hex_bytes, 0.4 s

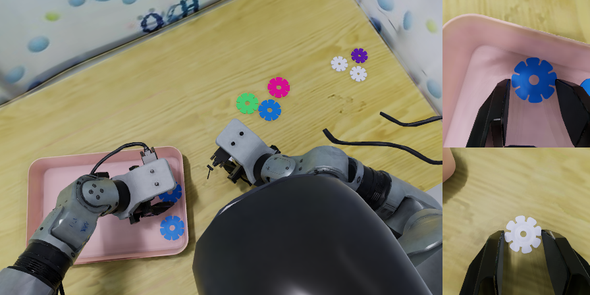R 17 702 188, -50 76 42, 64 1 76, 30. L -97 700 121, 54 82 20, 35 0 -94, 40. Camera 713, 0 96 28, 100 0 0

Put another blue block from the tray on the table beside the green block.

8C27FB73D7FD8047FEAB48A27F77337FD7FD8028A9
